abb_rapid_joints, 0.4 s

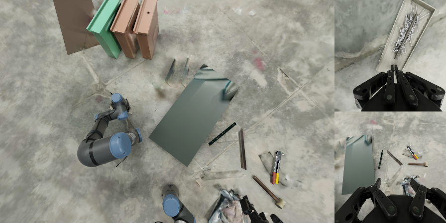R joints -93 -65 -86 -91 90 -3, 368 -453 556, 46 -3 -89, -2 -100 2, 87. L joints -28 -82 -149 -39 90 -84, 253 497 25, 0 0 -100, 57 82 0, 6. Camera 304 33 1230, 14 14 -98, 70 -71 0
T_ROB_R: MoveAbsJ [-92.7,-65.1,-86.5,-90.9,89.7,-2.7], vmax, fine, tool0;
T_ROB_R: g_MoveTo 87.1;
T_ROB_L: MoveAbsJ [-27.6,-82.3,-148.6,-39.2,90.2,-83.7], vmax, fine, tool0;
T_ROB_L: g_MoveTo 6.4;

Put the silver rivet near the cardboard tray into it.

T_ROB_R: g_MoveTo 87.2;
T_ROB_L: MoveAbsJ [-27.6,-82.7,-148.7,-38.7,90.2,-83.7], vmax, fine, tool0;
T_ROB_L: g_MoveTo 21.4;
